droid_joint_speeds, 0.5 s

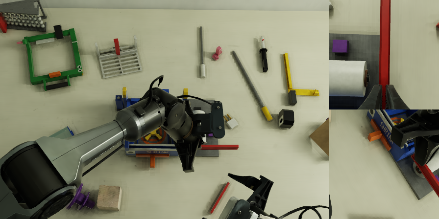R joints 98 41 -19 -49 54 52, 120 -136 164, 56 48 -67, 81 -49 33, 98. L joints -52 120 -90 -23 48 53, 262 -101 85, -1 -39 -92, -100 -2 2, 5. Camera 3 2 849, 42 -3 -91, 0 -100 4

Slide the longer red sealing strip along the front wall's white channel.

[0.00, 0.00, 0.00, 0.00, 0.00, 0.00, 0.00, 0.00, 0.00, 0.02, 0.01, -0.01, 0.02, 1.00]
